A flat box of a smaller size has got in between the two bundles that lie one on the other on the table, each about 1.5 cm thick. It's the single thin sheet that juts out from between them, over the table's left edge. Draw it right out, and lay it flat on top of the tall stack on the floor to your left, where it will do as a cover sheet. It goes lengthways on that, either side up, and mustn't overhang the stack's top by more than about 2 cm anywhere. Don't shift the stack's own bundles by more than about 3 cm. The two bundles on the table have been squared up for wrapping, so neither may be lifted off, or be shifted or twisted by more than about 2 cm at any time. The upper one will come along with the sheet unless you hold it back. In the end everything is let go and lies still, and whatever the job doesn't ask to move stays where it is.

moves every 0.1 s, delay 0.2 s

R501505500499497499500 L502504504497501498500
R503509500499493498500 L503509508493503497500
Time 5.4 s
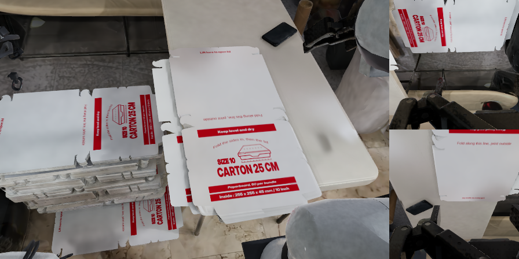C556 R575590362493588547401501484088e580545211 L412591335494588546401501484087e445545189

R505516501497488497500 L506515517488506494500
R506520502497485496500 L508518522486507493500
R506522503496484496500 L511521524485507491500
R506521503497485496500 L513522524486507491500
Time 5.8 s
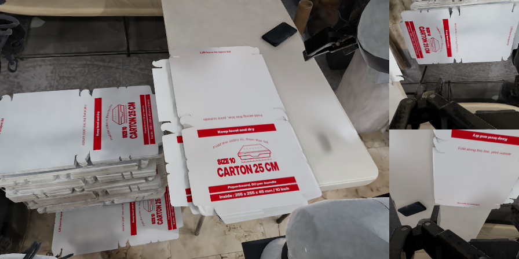C556 R576595361491590543404504471088e583544213 L414596339501593536401505489087e441537198

R504512501498491498500 L508512514491505494500
R503511501499492498500 L508513514493504494460
R504514501498488496500 L513517513492505492460
R504515501498490497500 L513521516492505492460
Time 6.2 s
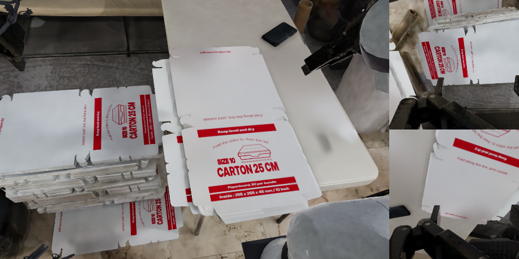C556 R578602362488592537411507454088e588540217 L418604347513597518401514496086e434525219

R504513503498490498500 L512521520493505493471
R505513501498488497500 L515519517493505491481
R505515501497490497500 L514520514493505491491
R504514502498490497500 L515522518493505491500
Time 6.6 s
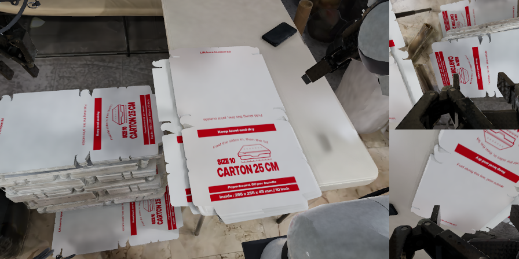C556 R580608361487594533420509440088e590538220 L424613352524597506403524501048e431520234

R504514502498489497500 L517521516494505490500
R506514501498490498500 L515522515494505490500
R505514503498490497500 L516523517494505490500
R504514502498489497500 L519523516494504489500
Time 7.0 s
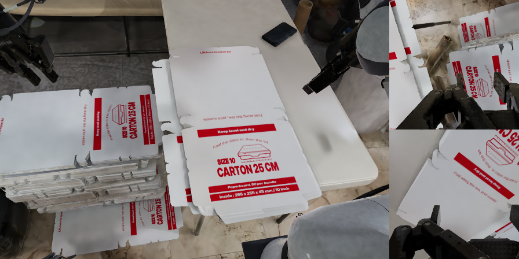C556 R582614361486595527431510428088e593535225 L430623358537593495407537505044e431519252

R504514502498490497500 L517523515495504489500
R505514502498490497500 L518524514496504489500
R505514502498489497500 L520523514496503488500
R505514502498489497500 L518523513496503489500
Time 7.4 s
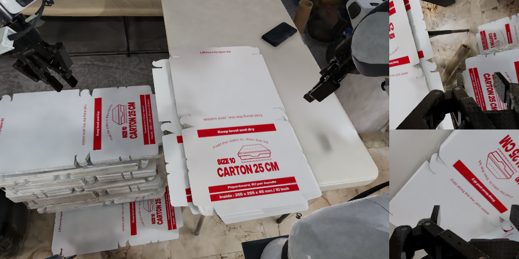C556 R583620362487597522443511418088e595533230 L437633364549586485414551507044e435522271

R505514503498489497500 L518524513497503488500
R505515502498489497500 L521523513497502487500
R505515502498490497500 L519522511497502488500
R505515502498490497500 L519523511497502488500
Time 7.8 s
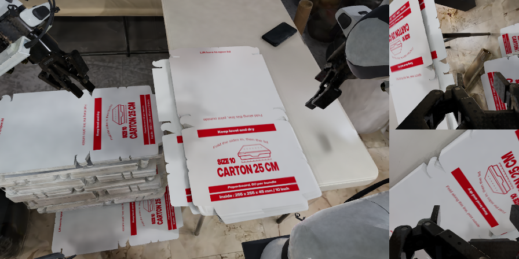C556 R585626362488598516458510410088e597530235 L446643369562575478424565507044e437528288

R505516502497489497500 L521522512497501487500
R505515503498490497500 L518522511498501488500
R505517503498489497500 L519523510499501487500
R505519501498487496500 L522521510499500486500
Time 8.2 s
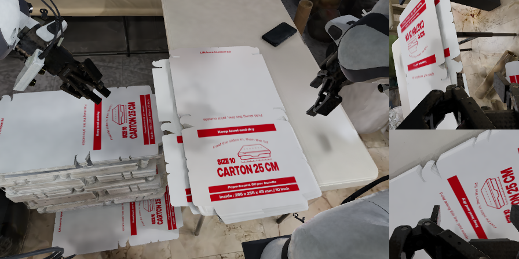C556 R587633362490599511473508404088e597527242 L454653372574562473437577505044e438537302

R505517501498490497500 L518519508499499488500
R505518503498490497500 L518521509499499488500
R506522502497488497500 L521519510499499485500
R505520503498491497500 L517518508499499488500
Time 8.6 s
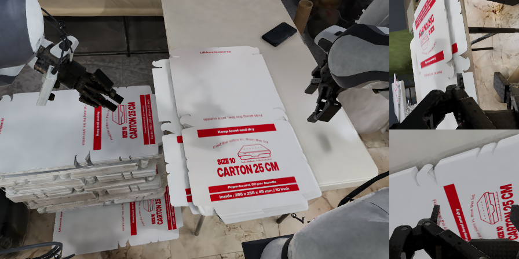C556 R589640362494600507490506401088e597524250 L462662375583548472451587503044e436548312

R504524504498490497500e499495527 L515521508499498488500
R505529502498487496500e497495531 L519515509500497486500
R506527501498491497500 L516515507500497488500
R503527503500495498500 L513519506500497489500
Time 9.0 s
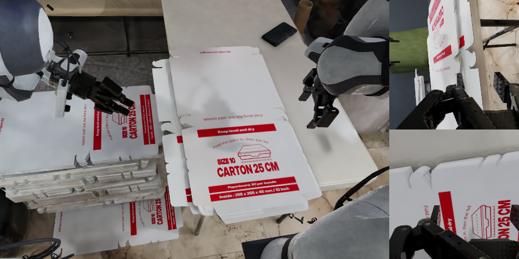C556 R591649362497600502506502400088e596522259 L470669378591531474468595501044e433559320

R501527501499496500500 L513510507501497490500
R502532501499496500500 L514512507500496489500
R501520503 L508512504500497493500
R500515503 L505506504500498494500
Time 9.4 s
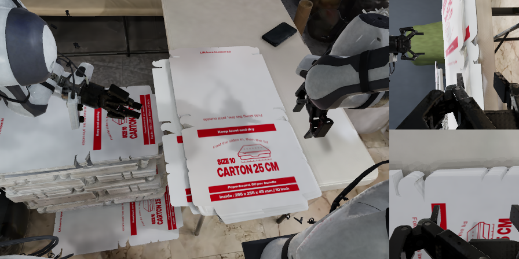C556 R593661362500600500515500401088e593520271 L476676380596516478483599500044e429570325

R501514501 L505503505501498495500
R500517500 L507507504500498494500
R498514501 L506508502500498495500
R499509501 L504503503500499496500
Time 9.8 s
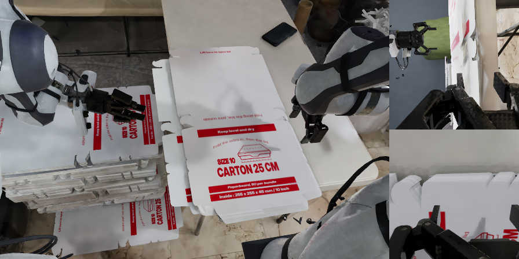C556 R593668362500600499516499401088e588520281 L479680381598508481492600500044e427576327

R501508501 L503501503500499497500
R500508501 L503503502500499497500
R500508501 L503504502500498497500
R500508501 L503503502500498497500
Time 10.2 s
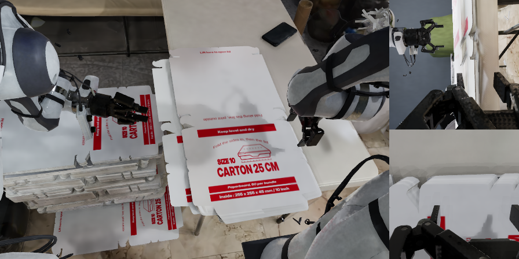C556 R593672362500600499516499401088e584520287 L480681382598503483497600499044e426581328

R501506501 L502502502
R500504501 L501501501
hold
hold
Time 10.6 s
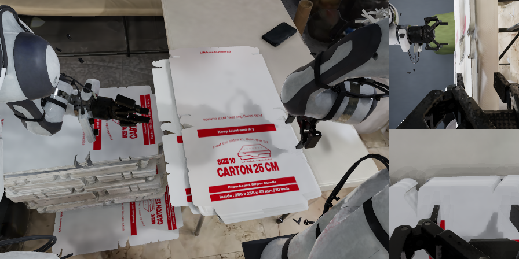C556 R593675362500600499516499401088e580521291 L481683382599501485499600499044e426583328

hold
R501505501 L505499501
R502510502 L509499501
R503514503 L516500501500500499478
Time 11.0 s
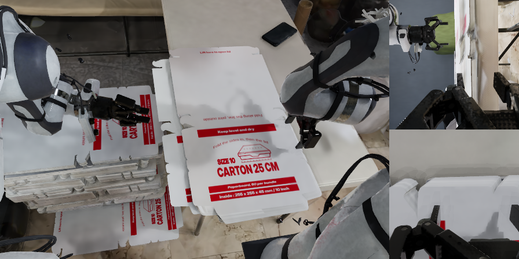C556 R593675362500600500516500401088e579521292 L481683382599500485499600499044e426583328

R502514504 L520500500500500500478
R501509502 L523500500500500500482
R501505501 L522500501500500501493
L520500501
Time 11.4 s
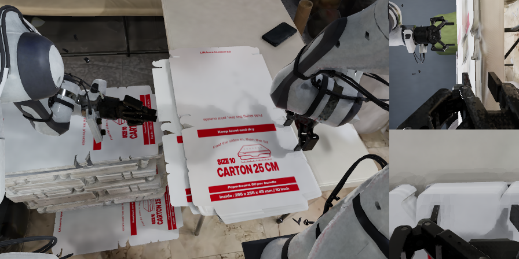C556 R594680363500600499516499401088e572523299 L488682383599499484501600499025e428583329

R500501500 L516500501
R501502500 L513500500
R500502500 L507500500500499500478
R500503501 L502500500500499500478
